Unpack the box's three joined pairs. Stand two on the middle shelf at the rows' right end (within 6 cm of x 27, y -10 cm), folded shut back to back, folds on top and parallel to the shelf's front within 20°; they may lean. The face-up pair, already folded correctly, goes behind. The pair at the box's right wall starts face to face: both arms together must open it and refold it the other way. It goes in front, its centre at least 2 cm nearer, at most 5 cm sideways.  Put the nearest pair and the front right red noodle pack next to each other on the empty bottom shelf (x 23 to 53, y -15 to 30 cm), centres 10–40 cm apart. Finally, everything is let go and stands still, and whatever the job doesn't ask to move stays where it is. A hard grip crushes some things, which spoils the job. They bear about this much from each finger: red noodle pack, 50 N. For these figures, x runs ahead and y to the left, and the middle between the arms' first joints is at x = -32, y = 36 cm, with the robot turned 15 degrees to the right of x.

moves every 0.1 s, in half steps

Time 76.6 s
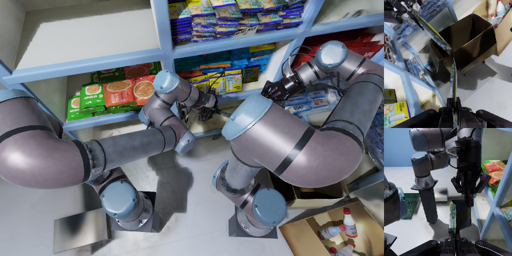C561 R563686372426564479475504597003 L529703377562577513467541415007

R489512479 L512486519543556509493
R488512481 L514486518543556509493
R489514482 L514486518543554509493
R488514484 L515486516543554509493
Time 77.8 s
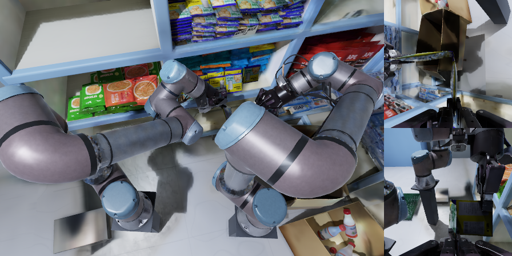C561 R557691367426564479475504597003 L534697382562577513423563490007

R480516498 L520486502543554509493
R480516501 L520486499543554509493
R480516504 L521486497543554509493
R480516504 L520486496543554509493
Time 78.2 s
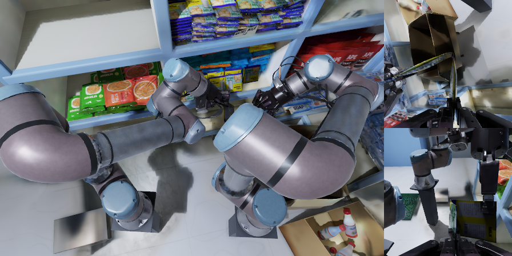C561 R555693367426564479475504597003 L537695382562577513422559519007

R481516507 L519486493543554509493
R485512505 L515490495533542508493
R486510506 L514492494532540507493
R488510508 L512492492529536507493
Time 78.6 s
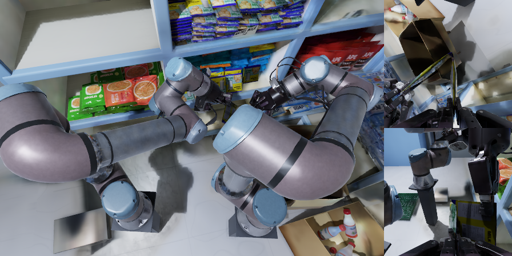C561 R553694368426564479475504597003 L539694382562577513425553540007

R488510508 L512492492527534505493
R488510508 L511494491527534505493
R489508509 L509494492526532507493
R491508508 L509494492524530506493
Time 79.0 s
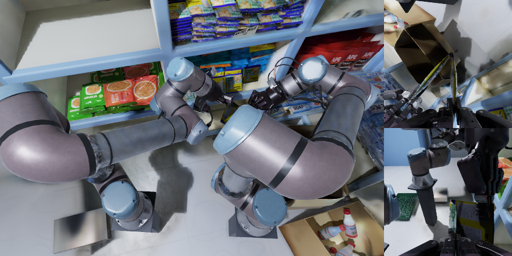C561 R551695369426564479475504597003 L540693381562577513432545558007

R492506509 L509496492522528506493
R493506507 L507496493520526504493
R493506507 L507496493519522503493
R493506507 L507498493517520505493
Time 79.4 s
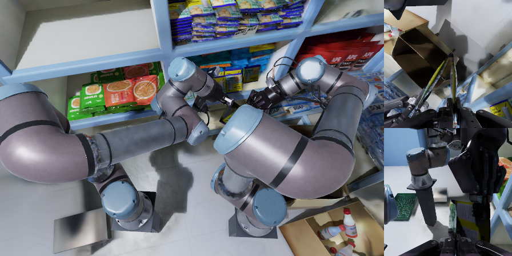C561 R551696369426564479475504597003 L541692380562577513438539568007

R495506506 L505498494516520503493
R495506506 L504498493516520503493
R495504506 L504498493513518503493
R495504506 L504498493513518503493
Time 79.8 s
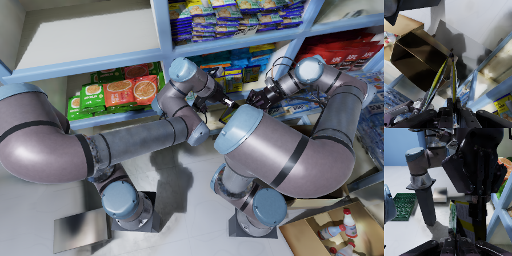C561 R550696370426564479475503597003 L542692379562577513443532576007

R496504507 L504498493513518503493
R496504507 L504498493513518503493
R496504507 L504498493514518502493
R498504509 L504498493514518502493
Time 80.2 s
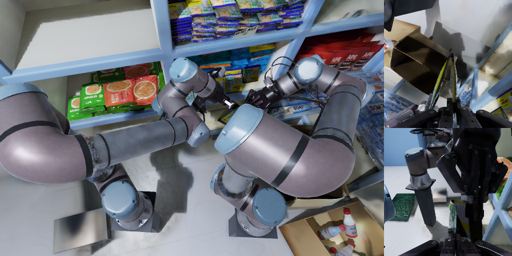C561 R549697371426564479475504597003 L542692378562577513448528581007

R498504509 L504498493514518502493
R498502506 L504498496511514502493
R499502504 L503500497509510502493
L501500499504506501493
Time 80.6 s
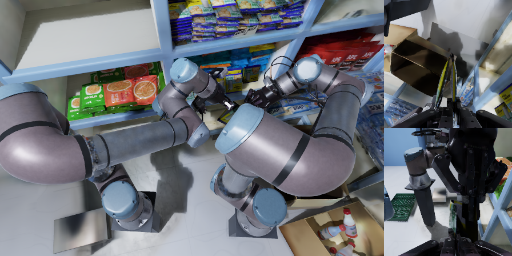C561 R549697371426564479475504597003 L543692378562577513454523586007

hold
hold
hold
R509494502500500500514 L494506498
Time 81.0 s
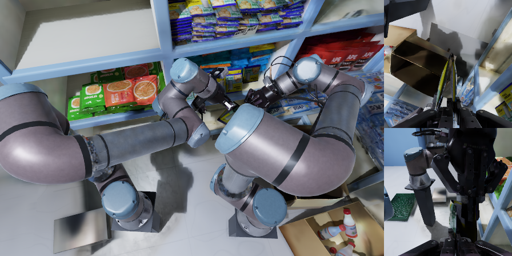C561 R549697372426564479475504597003 L543692378562577513455522586007

R514488505500500500508 L486512495
R522484509500500500508 L480518493
R526480510500500500508 L473524492
R520484507 L478520494
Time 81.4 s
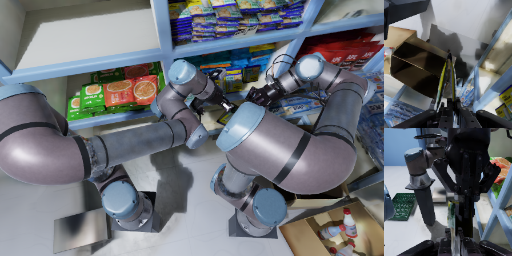C561 R551695373426564479475504597012 L541693377562577513455522586007

R519484509 L481516491
R515484510 L484516488
R513486512 L485514487
R512486513 L486514485
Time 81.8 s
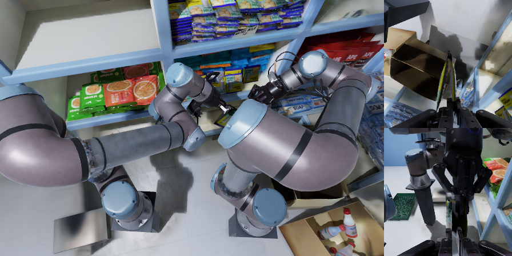C561 R553694374426564479475504597011 L539695376562577513455522586007

R512486513 L489514485
R511488512 L491514484
R509488511 L492512485
R509490511 L492510488
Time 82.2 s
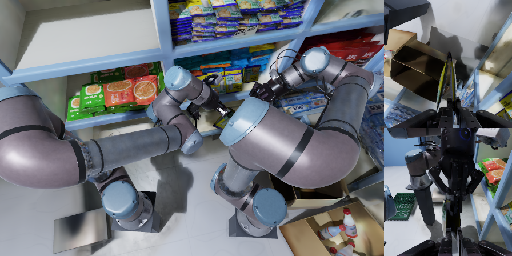C561 R554692376426564479475504597011 L538696374562577513455522586007

R508490509 L492510488
R508492509 L494510489
R506492508 L494508489
R506492508 L494508492
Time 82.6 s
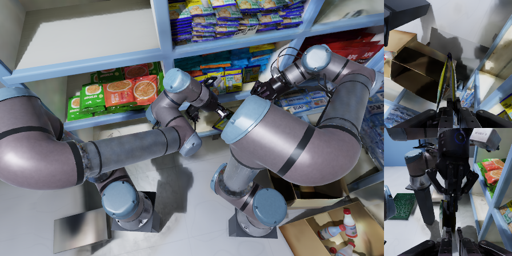C561 R555691377426564479475504597011 L537697373562577513455522586007

R505494507 L494508492
R503494505 L495506493
R503494505 L495506493
R502494504 L497506495
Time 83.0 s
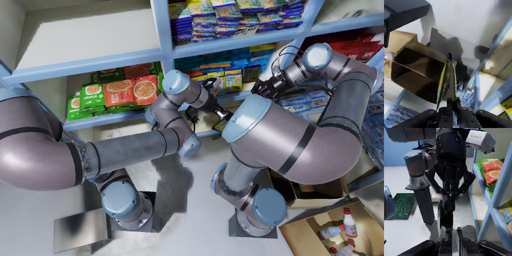C561 R555691378426564479475504597011 L537698372562577513455522586007

R502494504 L497506495
R502494504 L497506495
R503496505 L495506493
R503496505 L495506493
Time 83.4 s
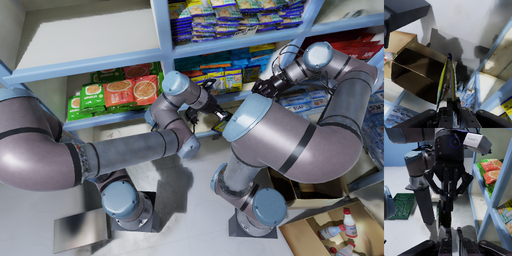C561 R556690378426564479475504597011 L536699371562577513455522586007

R503496505 L495506493
R503494505 L495506493
R503494505 L495506493
R502496504 L497504495
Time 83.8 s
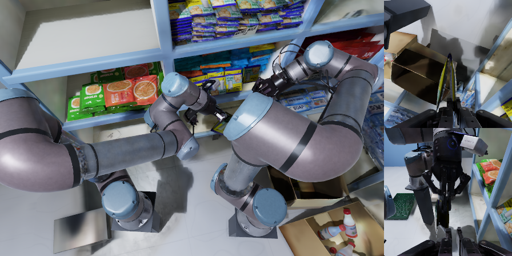C561 R556689379426564479475504597011 L536699370562577513455522586007

R500496503 L497502497476466494493
L499502499448432489493
L499502499423402485493
L499502499405382480493
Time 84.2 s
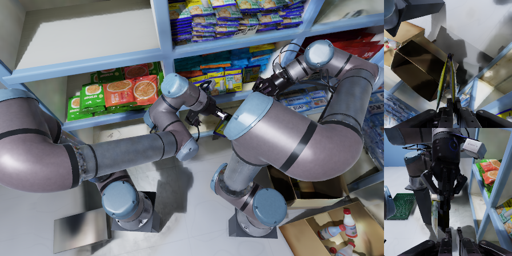C561 R556689380426564479475504597011 L535699370562577513438538569007

L500502500397372478493
L499502499392366477493
L500502500391364478493
L499502501390362477493
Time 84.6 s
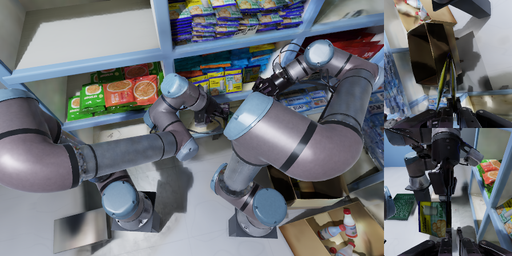C561 R556689379426564479475504597011 L536699370562577513422562508007

L499502501387360477493
L499502501387358477493
L499502501385358476493
L500502500384356474493
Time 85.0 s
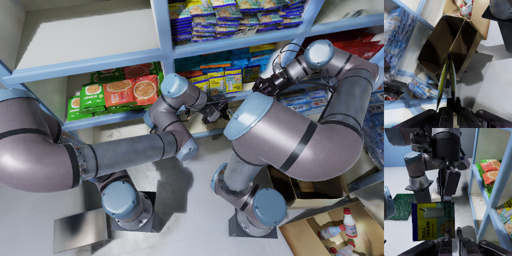C561 R556689379426564479475504597011 L536699370562578513437559449007

L500502500382354476493
L499502499381352475493
L499502499380350476493
L497502500378348475493
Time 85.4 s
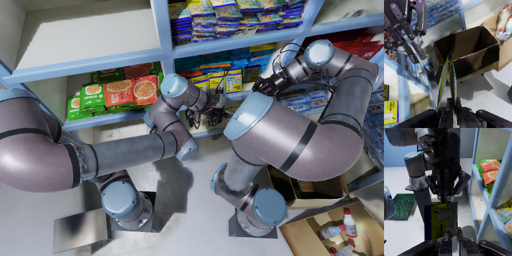C561 R556689379426564479475504597011 L536699370562577513482529406007

L497502500402380480493
L500502500428410484493
L500502500453440490493
L500502500474466493493
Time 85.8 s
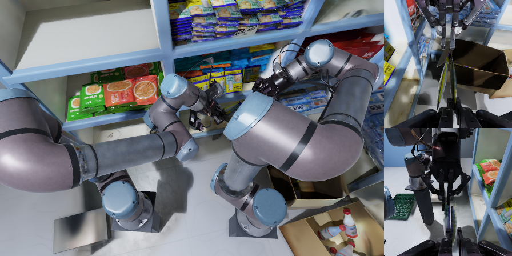C561 R556689379426564479475504597011 L535699370562577513530492405007

L500502500487484497493
L500502500496492499493
hold
hold
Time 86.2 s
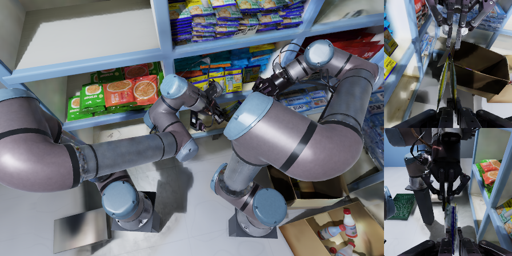C561 R556689379426564479475504597011 L535699370562577513534488407007

hold
hold
hold
hold
hold
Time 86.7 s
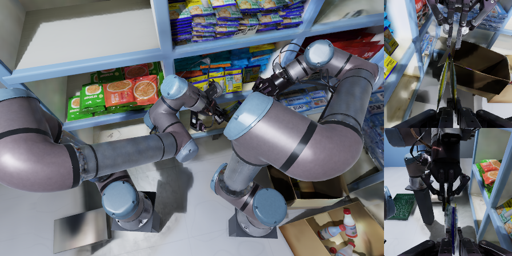C561 R556689379426564479475504597011 L535700370562577513535488407007

R499502499497498500523 L503496500
R496504499493496502523 L506494500
R493506499489494501523 L508492499
R490508499489494501523 L508492499
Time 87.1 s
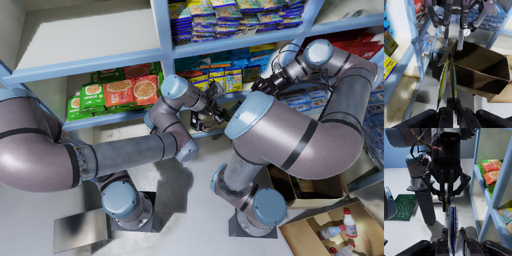C561 R556689379426563477474505596021 L536699370562577513535488407007

R490508499487492499512 L510492501
R490508499489494501500 L510492501
R493506499490494499500 L507492501
R494504500494496500500 L507494501
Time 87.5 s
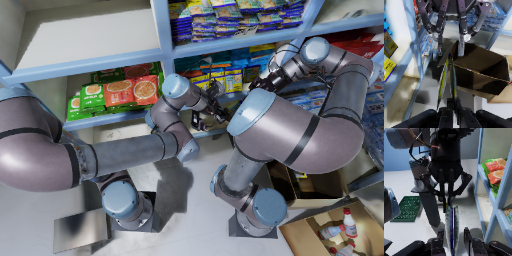C561 R555690379427562472471510595034 L537698370562577513534488407007

R496504499 L506494502
R496504499 L506494502
R496504499 L507496504
R494506498 L507496504
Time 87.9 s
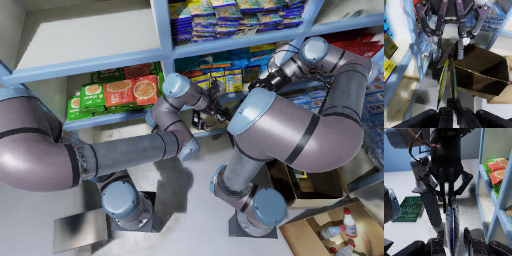C561 R554691379427561470470511595034 L537698370562577513534488407007

R493506499 L507496504
R493506499 L507496504
R493506499 L509496502
R493504499 L509496502
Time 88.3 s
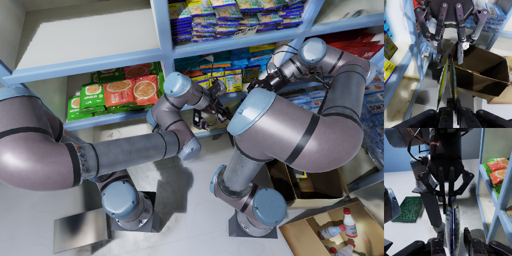C561 R553691379427561470470511595034 L538697370562577513534488407007

R494504498 L507496501
R494502498 L506496502
R496502499 L504498501
hold
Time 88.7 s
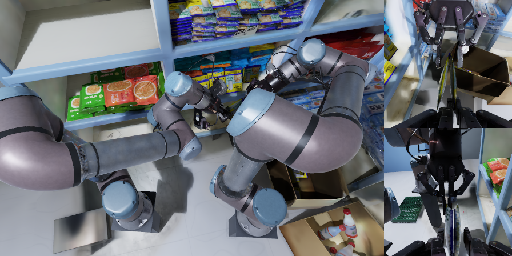C561 R553692378427561470470511595034 L539697371562577513534488407007

hold
hold
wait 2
R500500500497500500466
R500500500497500500466
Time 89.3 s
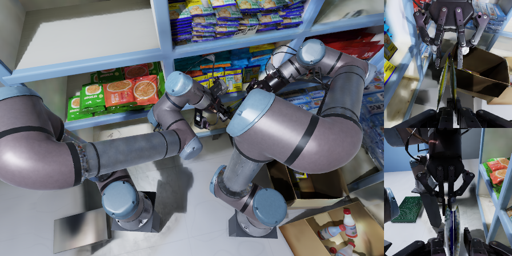C561 R552692378427561470470511595034 L539697371562577513535488407007

R500500500497500500466
hold
R501500501500500500476
R501500501500500500481
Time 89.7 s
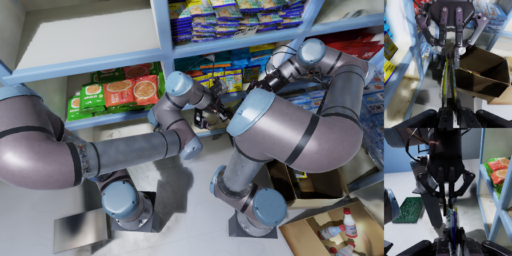C561 R552692378427561469470512595019 L539697371562577514535488407007

R501500501500500500481
R501500501500500500481
L491502495499502499514
L484504491
L482504490
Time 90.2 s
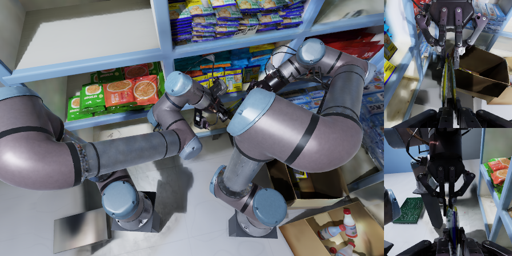C561 R552692378427560469470513595019 L539697371562577513535488407007

R502500504 L478506489
L475508492499500501494
L475510492499498501491
L475510489499500501491
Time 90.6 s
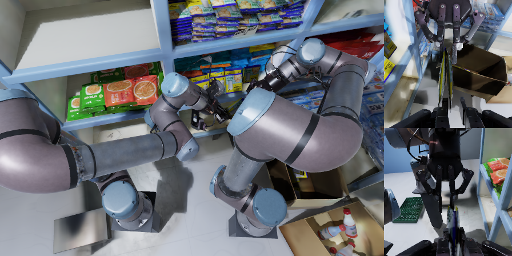C561 R552692378427561469470513595019 L536697369563577512534487407016

L477510490500500503491
L477508490
L480508490
L484508494
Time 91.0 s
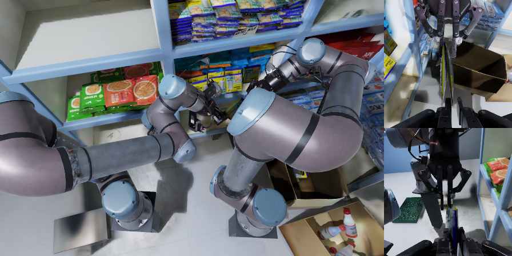C561 R552692378427561469470513595018 L534698368562577512534488407012

L486504495
L486504495
L486502495
L486500495
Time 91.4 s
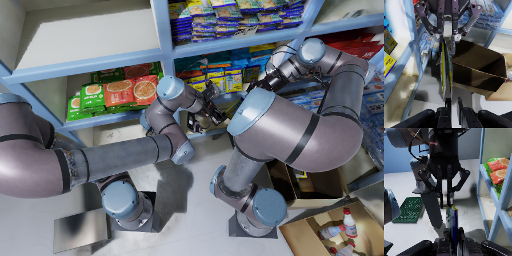C561 R552692378427561469470512595017 L533698367562577512534488407012

L487498497
L487498497
L486492498
L484484497
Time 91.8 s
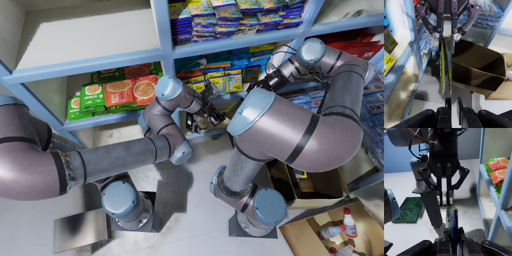C561 R553692379427561469470512595017 L531698367562577512534488407012

L486486498
L490488499
L494492500
L496494502
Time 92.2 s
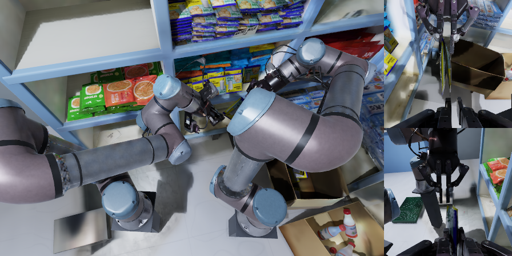C561 R553692379427561469470512595017 L530696366562578512534488407012

L496498502
L497498503
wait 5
L493496507500496500500
L473486527503490503500
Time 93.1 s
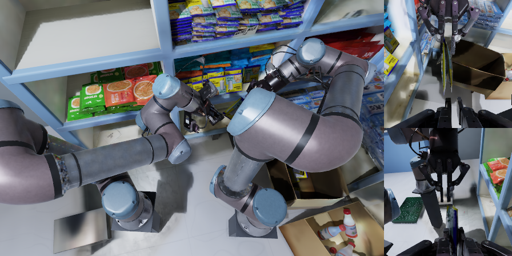C561 R553692378427561469470512595017 L530696367562578513534488407012

L440468559505482507500
L397446593509470514500
L347424621512460519500
L296402634514450526500
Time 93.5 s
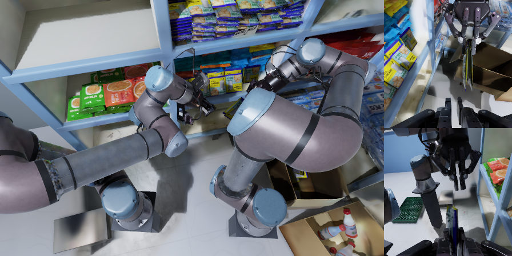C561 R553692378427561469470512595017 L522691375558579520543492410012

L326418605511460521500
L291406598510454525500
L255394580510450528500
L298414559509460524500
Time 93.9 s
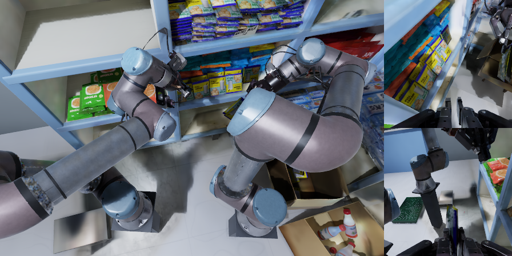C561 R553692378427561469470512595017 L494679390542583536562502421012

L262400540507454528500
L237392516506452529500
L288414504503460524500
L269408483503458527500
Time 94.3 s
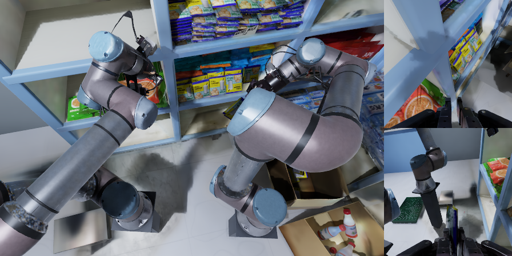C561 R553692378427561469470512595017 L466667394525586544574512434012

L271408460502458525500
L271408444500460527500
L293416435500464524500
L339436440500472518500
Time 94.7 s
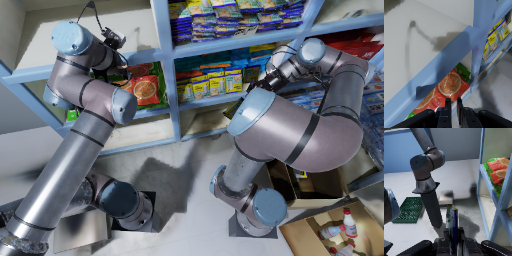C561 R553692378427561469470512595017 L442657390510588547582520446012

L394458457499480513500
L439476473499488507500
L468488485499494504500
L485494492
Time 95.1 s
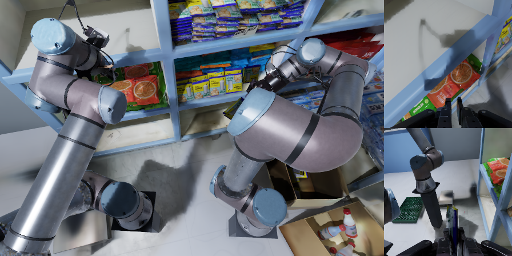C561 R553692378427561469470512595017 L429652384502588547585524453012

L493498496
hold
hold
hold
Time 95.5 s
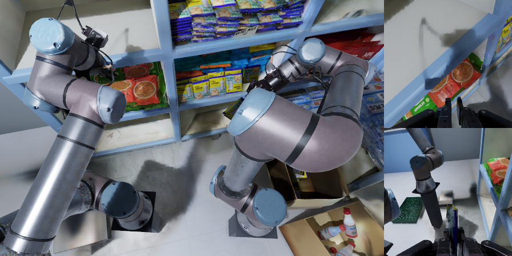C561 R553692378427561469470512595017 L428652384501588547585524453012

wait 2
R501504501501500499490
R506514508504500496490
R514528518506500490490
R523544531512500484490
R532560545516500476490
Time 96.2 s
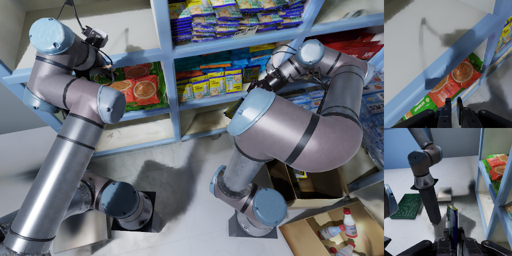C561 R554694381429564471471511595017 L428652384501588547585524453012

R540574560521500470490
R550586574523502465490
R558592589530502460490
R563592601533504457490
